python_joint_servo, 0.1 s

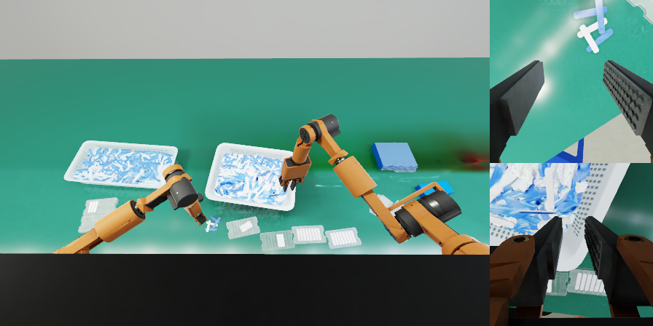R joints 140 -87 -128 -56 30 97 18, 465 -167 125, 0 0 -100, 19 -98 0, 21. L joints -98 -88 146 -98 -8 101 -15, 351 185 109, 0 1 -100, -68 -73 -1, 54. Torso joints 67. Base. Camera 60 0 944, 53 0 -85, 0 -100 0
right.servo_j([2.445, -1.520, -2.231, -0.978, 0.523, 1.699, 0.310])
right.gripper.move(0.021)
left.servo_j([-1.711, -1.528, 2.555, -1.714, -0.139, 1.763, -0.257])
left.gripper.move(0.054)
torso.move(0.067)
base.move(0.000, 0.000, 0.000)

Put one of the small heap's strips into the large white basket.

right.servo_j([2.435, -1.500, -2.226, -1.008, 0.528, 1.713, 0.308])
right.gripper.move(0.022)
left.servo_j([-1.712, -1.528, 2.559, -1.705, -0.140, 1.751, -0.236])
